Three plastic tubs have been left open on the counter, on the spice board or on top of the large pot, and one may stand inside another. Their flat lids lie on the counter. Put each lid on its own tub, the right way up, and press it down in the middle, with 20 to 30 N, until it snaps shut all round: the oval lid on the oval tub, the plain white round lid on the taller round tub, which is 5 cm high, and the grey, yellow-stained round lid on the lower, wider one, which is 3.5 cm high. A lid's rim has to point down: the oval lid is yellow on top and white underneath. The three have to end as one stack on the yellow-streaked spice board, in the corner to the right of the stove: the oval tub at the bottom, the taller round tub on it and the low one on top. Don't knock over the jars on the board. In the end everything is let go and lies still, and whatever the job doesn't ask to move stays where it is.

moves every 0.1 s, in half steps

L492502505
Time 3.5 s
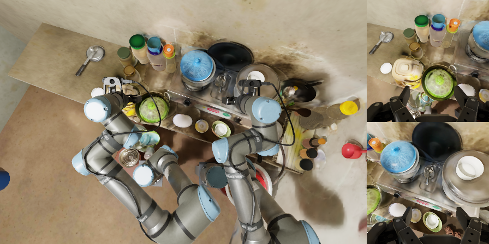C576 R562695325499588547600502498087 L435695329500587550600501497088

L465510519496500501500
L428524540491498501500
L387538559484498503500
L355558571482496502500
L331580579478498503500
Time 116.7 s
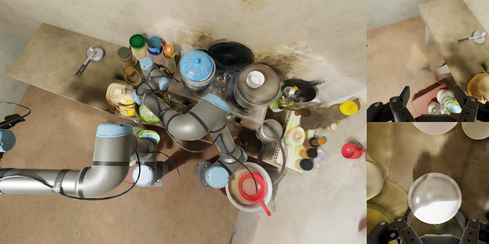C576 R450790380500600500600500490084 L307700293482592535571488570088

hold
hold
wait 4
R500486500
R500470500
R499440502
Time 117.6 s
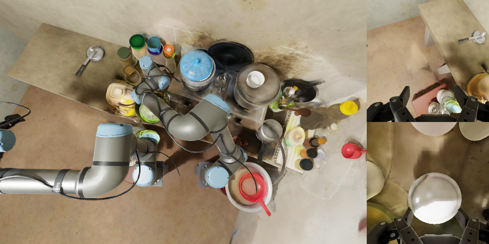C576 R450787380501600500600499490084 L307700293482592535571488570088

R499420502
R499398502
R500386500
R515390482499504502490
R532400465499510502490
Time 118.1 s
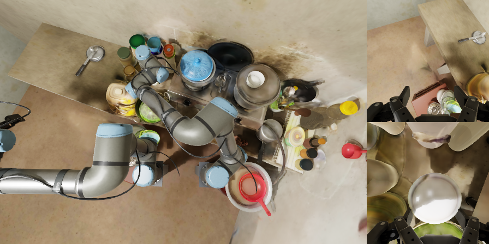C576 R452764378500600500599500489084 L307700293482592535571488570088

R553416443500514500490
R559422436500516500490
R564428430500518500490
R562430429500518500490
R564432428500518500490
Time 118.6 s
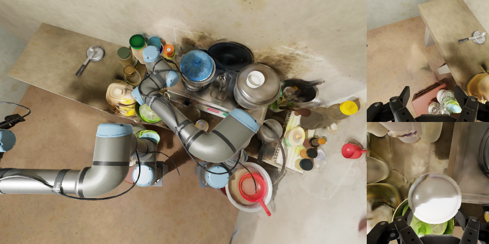C576 R464749365500600499597500477084 L307700293482592535571488570088

R564432428502516501490
R564432428502516501490
R565432426500516500490
R565434426500518500490
R565434426500518500490
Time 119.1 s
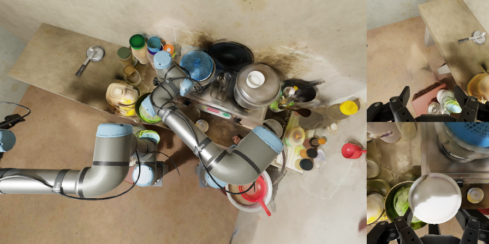C576 R480731346500600500593500463084 L307700293482592535571488570088

R554446439500514500490
R543456452500510500490
R522478474
R509492488
hold
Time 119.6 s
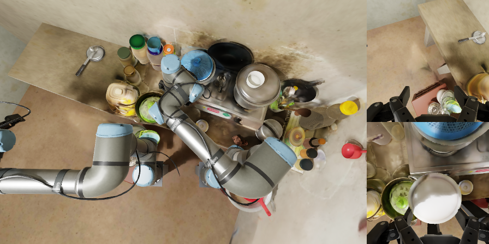C576 R487724339500600500590500457084 L307700293482592535571488570088

hold
R527502497
R596502488
R690504469
R764514436
R794530392
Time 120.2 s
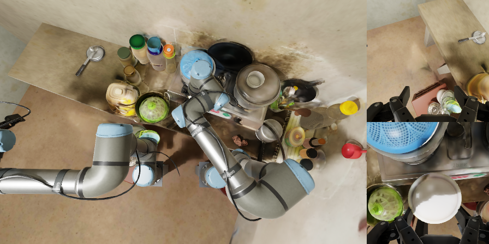C576 R523726331500600500591500458084 L307700293482592535571488570088

R689524418
R672536394
R671552368
R703572322
R637564352
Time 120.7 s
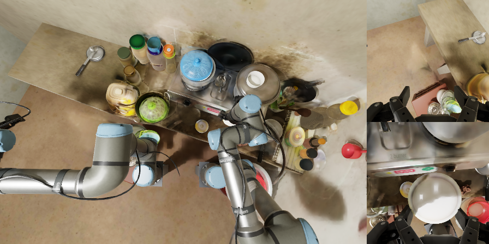C576 R566738301500600500591500457084 L307700293482592535571488570088

R578546403
R531522456
R509506488
hold
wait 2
R506500502
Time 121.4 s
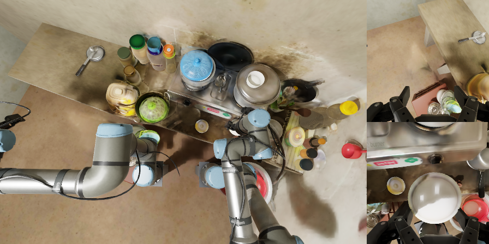C576 R573742292500600500591500458084 L307700293482592535571488570088

R522500510
R548498521
R576498530
R604500531
R631506526
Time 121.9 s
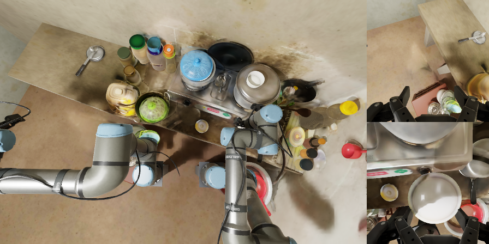C576 R588742297500600500591500458084 L307700293482592535571488570088

R656514516
R679522499
R693530478
R700538453
R696546428
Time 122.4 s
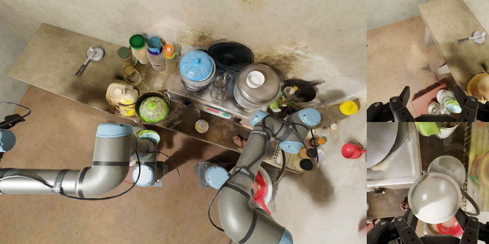C576 R630749293500600500591500457083 L307700293482592535571488570088

R682550408
R659550400
R631546403
R598536418
R560524447
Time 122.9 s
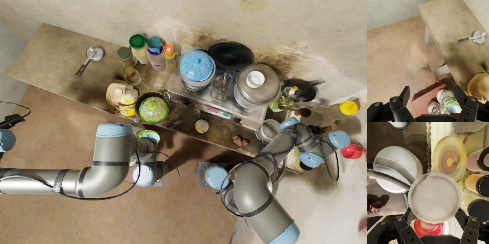C576 R661759272499600500590500457083 L307700293482592535571488570088

R525510477
R508502496
hold
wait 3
R532508529
R591530584
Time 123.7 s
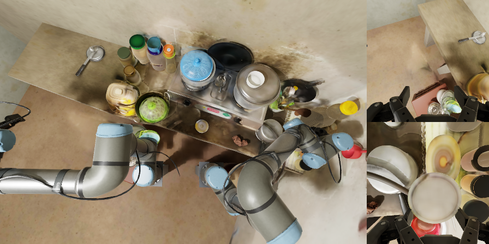C576 R667760273500600500590500457083 L307700293482592535571488570088

R613544605
R573534569
R518512519
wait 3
R497500501
R500502500
R500504500
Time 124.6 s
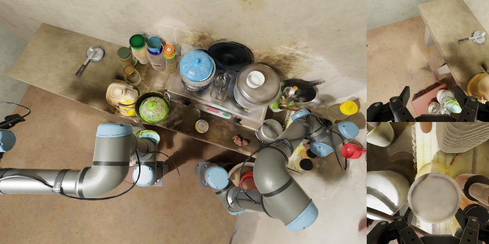C576 R678765284500600500591500457083 L307700293482592535571488570088

R500506500
R500508500
R500508500
R500508500
R498508499
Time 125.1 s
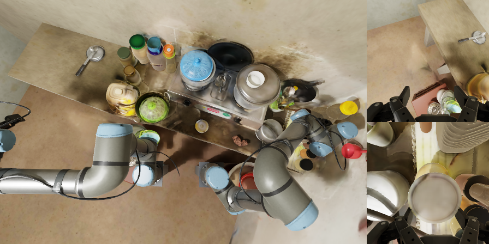C576 R678766285500600500591500457083 L307700293482592535571488570088

R500508500
R500508500
R500506500
R500506500
R500506500
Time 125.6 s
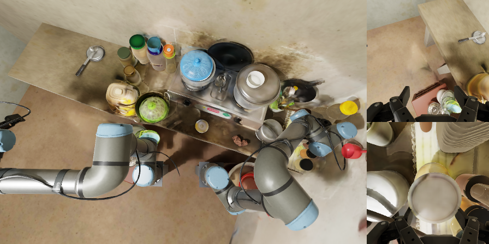C576 R679767285500600500591500457083 L307700293482592535571488570088

R500508500
R498508499
R498508499
R500506500
R500500500
hold
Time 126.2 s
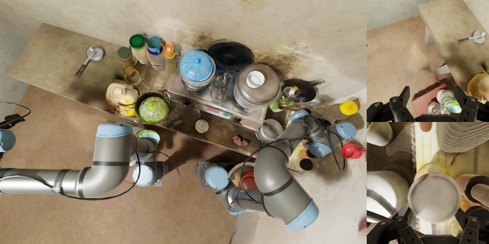C576 R679768285500600500591500457083 L307700293482592535571488570088

R500498500
hold
hold
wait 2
R500500500500500500514
hold
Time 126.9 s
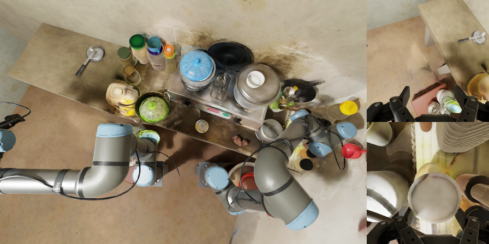C576 R679767285500600500591500457085 L307700293482592535571488570088

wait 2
R499498497
R498496495
R498478495
R498464495
R480442510501498498500
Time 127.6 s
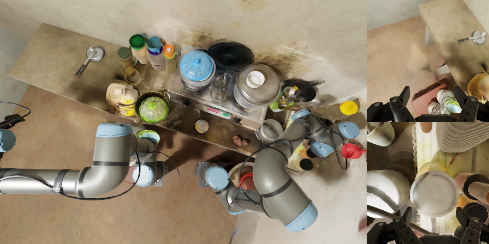C576 R678763284499600500591500458087 L307700293482592535571488570088

R462434522501494498500
R434422540501492498500
R422422546500490500500
R411420553500490500500
R409424552500488500500
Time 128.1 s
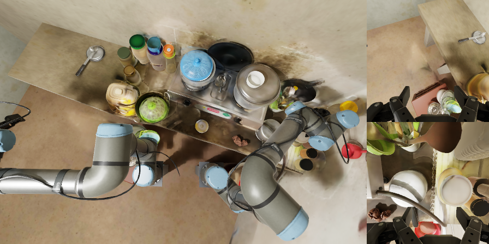C576 R662746293500600500593500464087 L307700293482592535571488570088

R408424554500488500500
R407422556500488500500
R409424557500490500500
R407424556501490498500
R408426554501488498500
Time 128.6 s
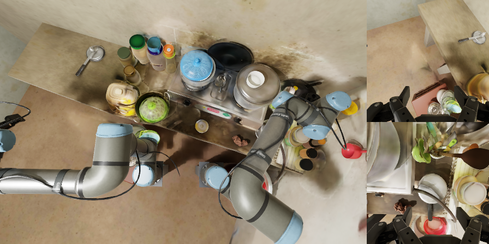C576 R643731305500600500596500472087 L307700293482592535571488570088

R407424556500488500500
R409426557500488500500
R407426556500490500500
R422438544501492498500
R438450535500494500500
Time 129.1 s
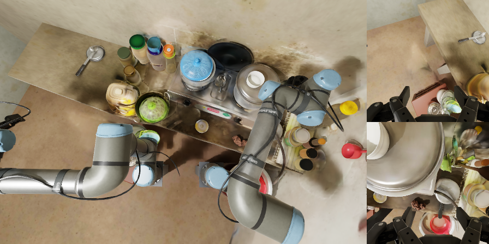C576 R621714318500600499598500481087 L307700293482592535571488570088

R468474518
R487488508
hold
hold
R480498544
R426494635
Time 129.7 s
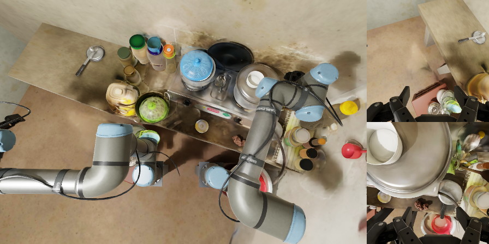C576 R616711325500600499598500482087 L307700293482592535571488570088

R362494712
R358498693
R417502600
R478502526
hold
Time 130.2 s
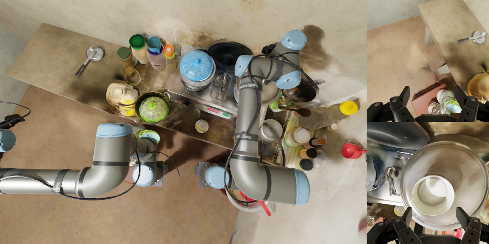C576 R596711353500600499598500482087 L307700293482592535571488570088

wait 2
R500504500
R498508499
R496512501
R496512501
R497512501
R498512499
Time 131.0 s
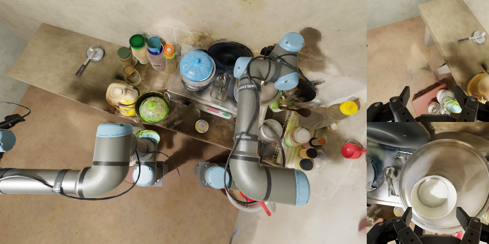C576 R596713353500600499598500482087 L307700293482592535571488570088

R498512499
R498512499
R499512502
R499512502
R499510504
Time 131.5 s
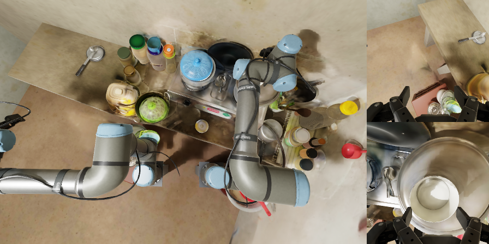C576 R596716353500600500598500482087 L307700293482592535571488570088

R500508506
R500504513
R501504515
R501502515
R502502513
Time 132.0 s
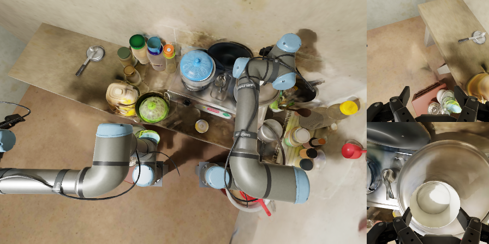C576 R596717355500600499598500482087 L307700293482592535571488570088

R501500509500500500474
R501500504500500500474
R499500502500500500475
R500500500500500500478
R500500500500500500478
R500500500500500500478
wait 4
R500488500
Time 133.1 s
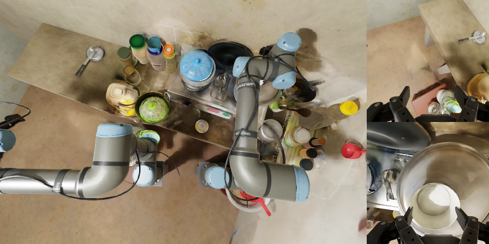C576 R596717356500600500598500482083 L307700293482592535571488570088

R500476500
R513458492500504500490
R526450482500508500490
R545442465500514500490
R554440458500516500490
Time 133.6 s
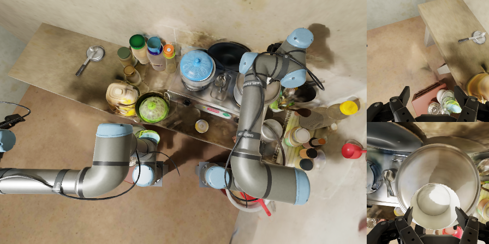C576 R601707352500600499597500476083 L307700293482592535571488570088

R562438452502516501490
R562440452502516501490
R552450457500514500490
R542462466500512500490
R521480482
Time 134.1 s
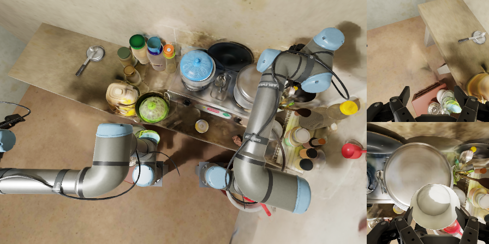C576 R613696342500600500594500466083 L307700293482592535571488570088

R509494493
hold
hold
R518510492
R565544466
R630590424
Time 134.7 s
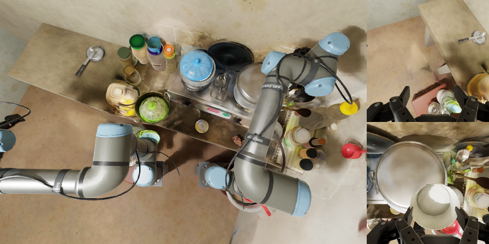C576 R621700338500600500594500465083 L307700293482592535571488570088

R677632368
R694660317
R625608367
R607610345
R597622314
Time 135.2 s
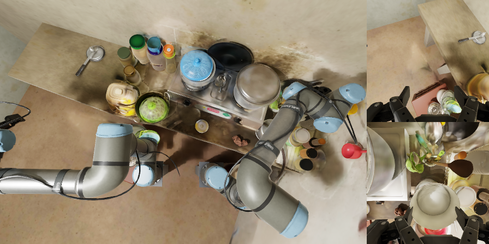C576 R654729304500600500594500465083 L307700293482592535571488570088

R581606334
R549588352
R533578363
R530580360
R511532440
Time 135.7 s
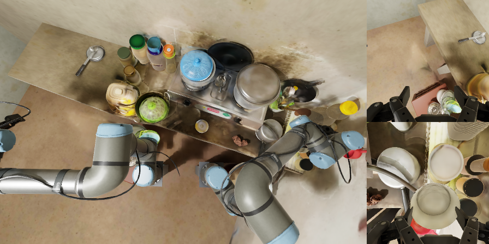C576 R665750270499600500594501465083 L307700293482592535571488570088

R503506486
hold
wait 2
R520504522
R561516573
R595534619
